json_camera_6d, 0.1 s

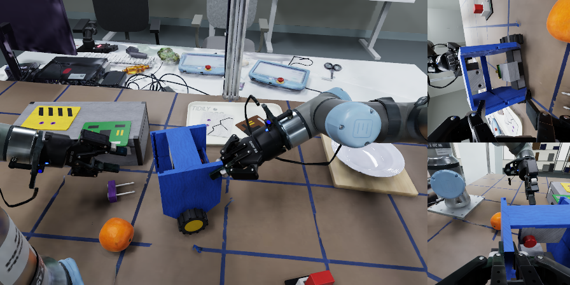R 2 67 632, -87 49 9, -28 -63 72, 13. L -225 43 668, 87 19 46, -46 63 62, 65. Camera 642, 4 -76 -65
{"right": {"position": [0.002, 0.067, 0.632], "rotation": [-0.409, -0.603, -0.685, -0.281, -0.631, 0.723], "gripper": 0.013}, "left": {"position": [-0.225, 0.043, 0.668], "rotation": [0.174, 0.752, -0.636, -0.465, 0.632, 0.620], "gripper": 0.065}}

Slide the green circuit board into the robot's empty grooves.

{"right": {"position": [0.002, 0.067, 0.632], "rotation": [-0.408, -0.604, -0.685, -0.281, -0.630, 0.724], "gripper": 0.000}, "left": {"position": [-0.245, 0.016, 0.703], "rotation": [0.497, 0.671, -0.549, -0.210, 0.708, 0.675], "gripper": 0.065}}
